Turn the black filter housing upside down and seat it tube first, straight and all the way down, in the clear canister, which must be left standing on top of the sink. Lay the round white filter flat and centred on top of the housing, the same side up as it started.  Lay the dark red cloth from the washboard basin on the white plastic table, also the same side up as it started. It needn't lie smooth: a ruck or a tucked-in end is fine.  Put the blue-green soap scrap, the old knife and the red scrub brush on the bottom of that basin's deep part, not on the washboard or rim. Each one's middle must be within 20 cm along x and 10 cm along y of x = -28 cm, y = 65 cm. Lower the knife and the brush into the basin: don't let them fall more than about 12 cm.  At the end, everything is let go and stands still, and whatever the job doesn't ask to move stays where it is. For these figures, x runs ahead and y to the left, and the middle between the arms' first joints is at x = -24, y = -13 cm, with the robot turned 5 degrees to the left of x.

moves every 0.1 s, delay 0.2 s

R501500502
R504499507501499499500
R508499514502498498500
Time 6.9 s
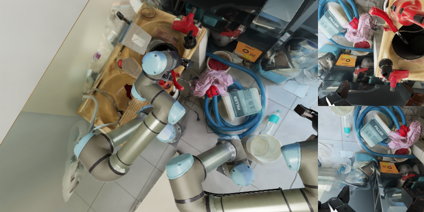C575 R613696269518588543411496546087 L484694336522588542410501544088

R513498523502496498500
R515499532503495497500
R517499541504493497500
R516500550506492496500
R515503559506491496500
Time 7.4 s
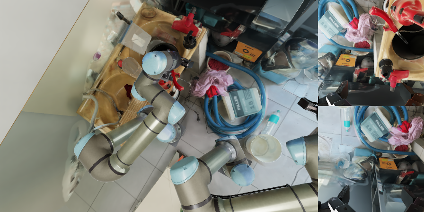C575 R617695278519586547409498541087 L484694336522588542410501544088

R511504567507491495500
R506507575508490495500
R498510582509488496500
R489514587509487497500
R478518591510487497500
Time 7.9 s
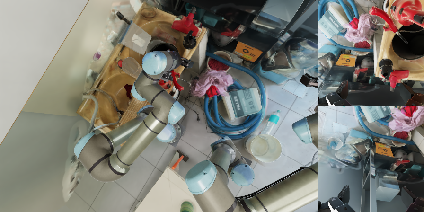C575 R623697303518580557404500529087 L484694336522588542410501544088

R466522593510487497500
R454526593511486498500
R443530590511485499500
R432534585512485500500
R421537578511485500500
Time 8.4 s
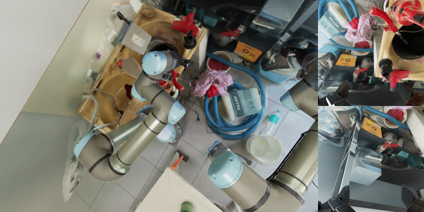C575 R612706345508570571400502509087 L484694336522588542410501544088

R412540569511485501500
R405542559510485502500
R400543549510485503500
R398543538510485503500
R400543527509486503500
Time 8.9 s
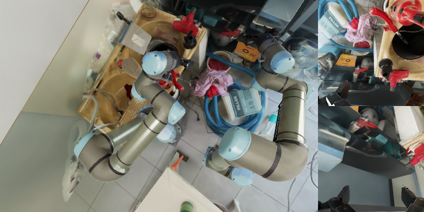C575 R576723379489556582401502485087 L484694336522588542410501544088

R403541517508487503500
R409538509507488504500
R416536502507488504500
R426532497506489503500
R436528494505491503500
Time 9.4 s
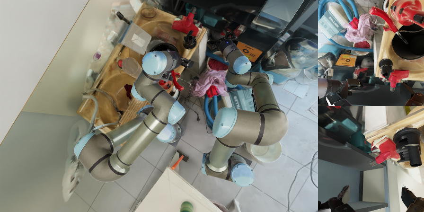C575 R527744391466542584407501462087 L484694336522588542410501544088

R449522493503493502500
R463517493502495502500
R478510495502497501500
R490505498
R497501500
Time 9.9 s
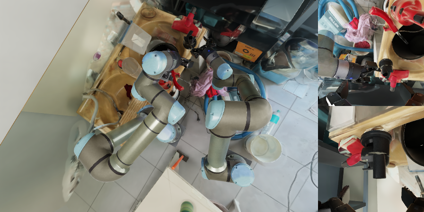C575 R503754389455535582412500452087 L484694336522588542410501544088

hold
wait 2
R492508515
R476525538
R469533547
R479523529
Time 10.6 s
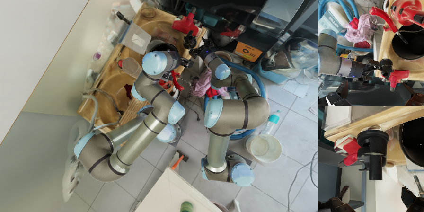C575 R500755389454534582413500451087 L484694336522588542410501544088

R494509508
hold
hold
hold
R500500500499500499460
R500500500499500499460
